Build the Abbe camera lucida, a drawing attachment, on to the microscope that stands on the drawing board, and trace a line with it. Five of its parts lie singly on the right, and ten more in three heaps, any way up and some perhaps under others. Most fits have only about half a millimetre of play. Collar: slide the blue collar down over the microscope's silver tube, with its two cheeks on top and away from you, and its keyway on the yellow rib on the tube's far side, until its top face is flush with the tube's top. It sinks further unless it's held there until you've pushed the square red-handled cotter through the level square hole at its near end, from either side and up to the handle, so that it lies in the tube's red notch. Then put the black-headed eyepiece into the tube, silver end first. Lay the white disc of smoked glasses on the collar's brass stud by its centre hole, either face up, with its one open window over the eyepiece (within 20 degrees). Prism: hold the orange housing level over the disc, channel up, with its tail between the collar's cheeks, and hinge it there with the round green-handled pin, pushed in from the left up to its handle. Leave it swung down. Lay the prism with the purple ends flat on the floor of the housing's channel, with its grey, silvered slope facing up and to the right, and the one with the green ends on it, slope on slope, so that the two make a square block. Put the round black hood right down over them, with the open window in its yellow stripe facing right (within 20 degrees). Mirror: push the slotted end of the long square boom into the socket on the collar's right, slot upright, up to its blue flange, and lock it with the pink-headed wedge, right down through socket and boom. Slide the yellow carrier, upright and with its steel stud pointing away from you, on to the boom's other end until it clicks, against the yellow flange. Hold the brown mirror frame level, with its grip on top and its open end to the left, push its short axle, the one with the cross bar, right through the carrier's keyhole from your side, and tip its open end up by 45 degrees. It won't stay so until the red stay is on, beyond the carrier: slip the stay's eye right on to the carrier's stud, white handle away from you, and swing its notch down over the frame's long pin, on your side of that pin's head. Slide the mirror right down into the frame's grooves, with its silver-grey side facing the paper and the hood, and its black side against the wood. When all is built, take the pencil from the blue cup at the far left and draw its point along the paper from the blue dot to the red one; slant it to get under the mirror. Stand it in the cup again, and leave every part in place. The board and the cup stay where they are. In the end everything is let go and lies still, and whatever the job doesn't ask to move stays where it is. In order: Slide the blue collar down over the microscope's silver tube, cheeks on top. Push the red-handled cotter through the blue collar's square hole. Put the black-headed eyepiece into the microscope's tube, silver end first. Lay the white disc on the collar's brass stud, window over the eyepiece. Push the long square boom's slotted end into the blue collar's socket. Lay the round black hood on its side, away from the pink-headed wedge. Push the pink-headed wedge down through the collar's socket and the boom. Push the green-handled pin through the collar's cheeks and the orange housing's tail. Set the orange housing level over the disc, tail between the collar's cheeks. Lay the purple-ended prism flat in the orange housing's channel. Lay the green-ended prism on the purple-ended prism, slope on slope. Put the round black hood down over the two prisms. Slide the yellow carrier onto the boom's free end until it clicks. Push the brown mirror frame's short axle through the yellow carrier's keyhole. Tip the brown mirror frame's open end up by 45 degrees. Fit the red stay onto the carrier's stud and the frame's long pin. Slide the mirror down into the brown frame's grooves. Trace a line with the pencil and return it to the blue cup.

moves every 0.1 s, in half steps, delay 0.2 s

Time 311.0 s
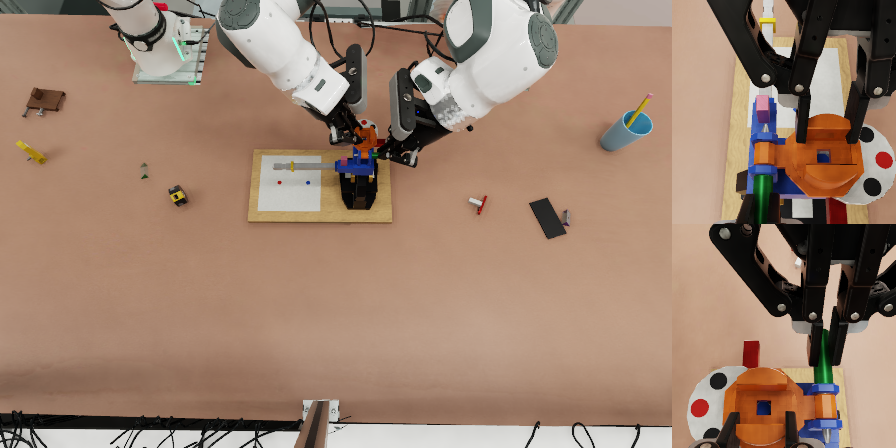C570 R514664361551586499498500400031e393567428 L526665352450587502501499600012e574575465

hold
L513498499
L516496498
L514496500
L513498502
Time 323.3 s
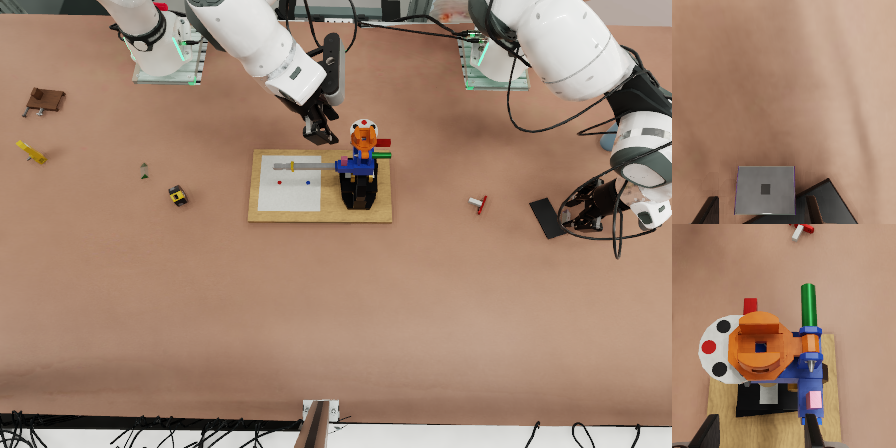C570 R500658360543590499499500400055e388562436 L657723338483598505474501403056e585604401

R392520522497498527500 L501508496
R389520523497498527500 L498504496
R386520523496498528500 L496498495
R374524525496498531500 L493494493
R395518522495498526500 L493492493
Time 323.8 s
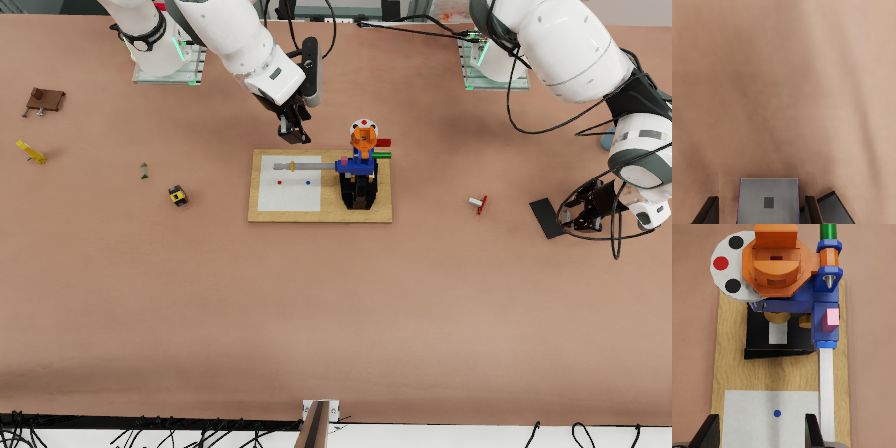C570 R485663363532595500501500400055e384559442 L658725338484599505475501403056e585604401

R390518521495500526500 L493492493
R385518522496498528500 L495494497
R371522525496498531500
R392516522495500526500
R390516521495500526500 L502502504
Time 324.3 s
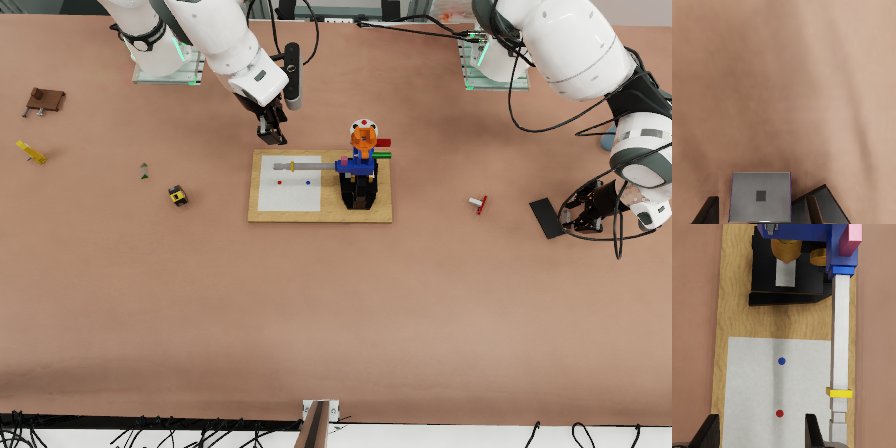C570 R471667365520598500503499400055e382557446 L657724337483598503475499403056e586603401

R385520522496500528500 L502502504
R375524523496500531500 L502502504
R394518519495502526500 L503502502
R391518520495502526500 L503500502
R386520521493502529500 L503500502
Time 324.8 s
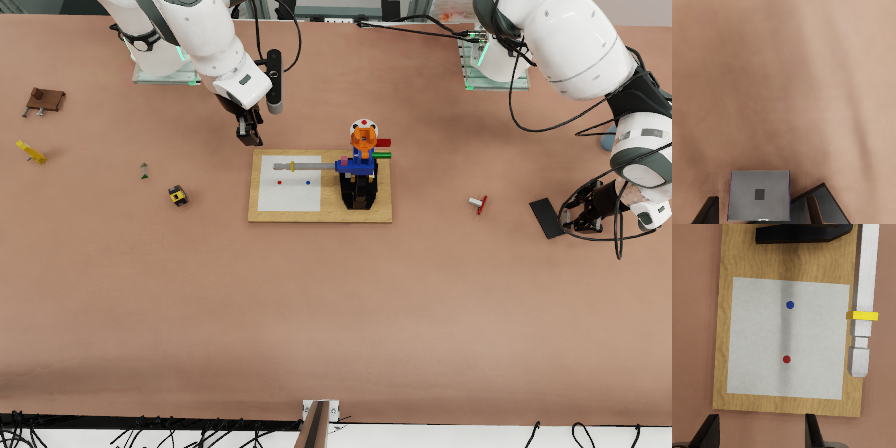C570 R457672367509600499505499400055e380556449 L657724337482598503475499403056e586602401

R375524523494502532500 L503500502
R396518520495502526500 L503500502
R394520519495502526500
R388522517496502528500
R375528519494502532500
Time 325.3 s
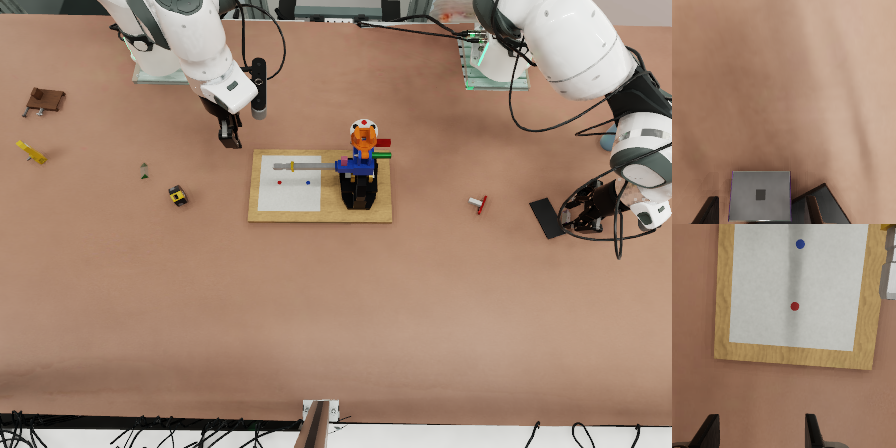C570 R444677368497600498507499400055e379555452 L657724337483598504475499403056e586602401

R395518517494504527500
R395520517494502527500
R392522515494502527500
R381528517494502532500
R399520515493502524500
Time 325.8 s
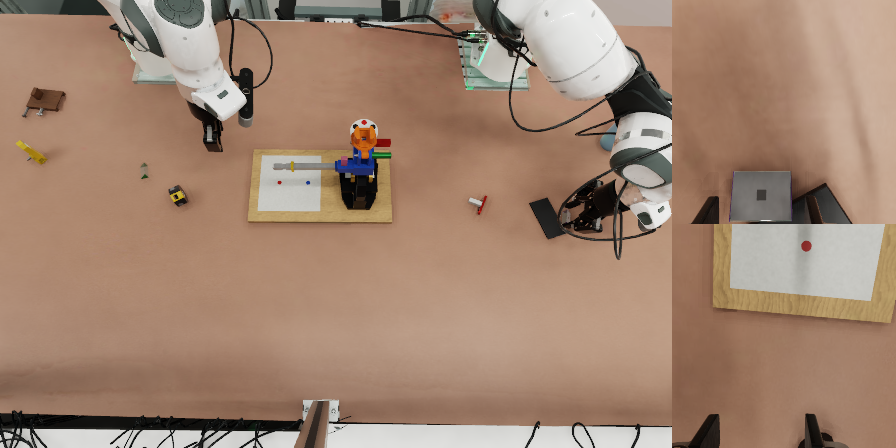C570 R431683369485599498508499400055e378555452 L657724337483598504474499403056e586602401

R399524515495502526500
R396528513494500527500
R387534512493500529500
R407528513493502524500
R409534512495502523500
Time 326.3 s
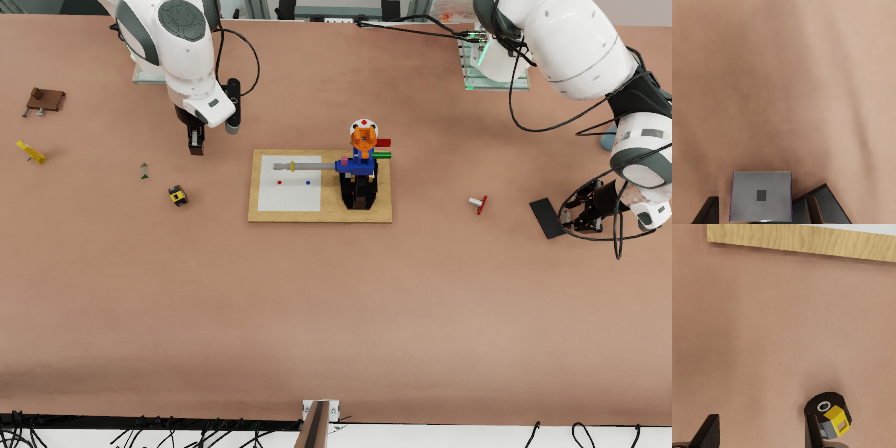C570 R417689370473596496510499400055e378555451 L657724337483598504474499403056e586602401

R409540507495500526500
R400550506494500527500
R419542507496502521500
R418544508497502522500
R416546504496500524500
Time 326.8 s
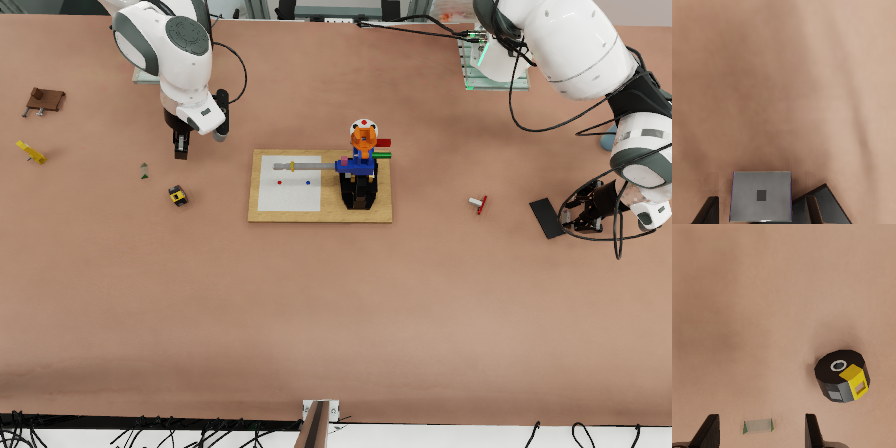C570 R403696371460591494511498401055e377556448 L657724337483598504474499403056e586602401

R404552504495498526500
R421540508496500521500
R422540509497500519500
R426536507497500519500
R426532507496500521500
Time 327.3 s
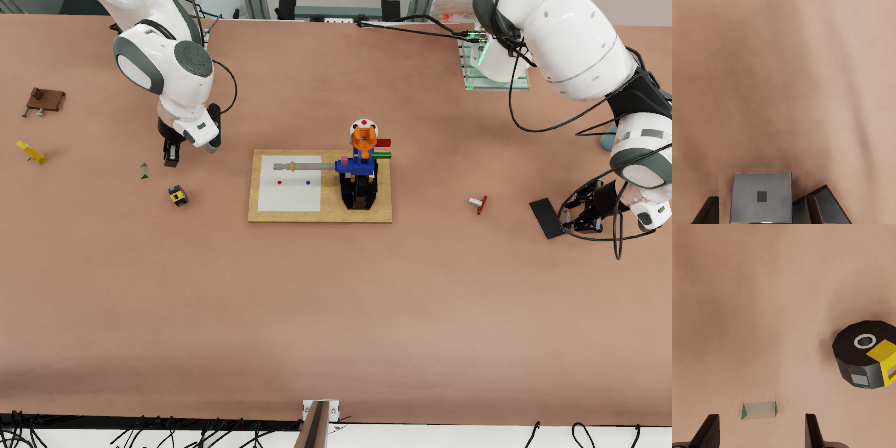C570 R391705371450586493512499401055e377558440 L658724337483598504474500403056e586602401

R431530507497500519500
R445522507496500517500
R451516506496500514500
R456510502496500514500
R457506500494500513500
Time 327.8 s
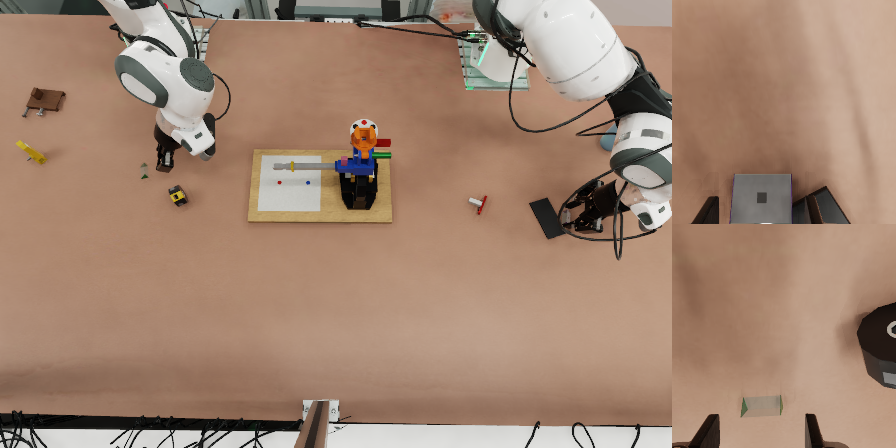C570 R383712372443582493512500401055e377561433 L658724337483599504475500403056e586603401

R460506500494500513500
R462506499495500511500
R462506499495500511500
R462506499495500511500
R466502497495500511500
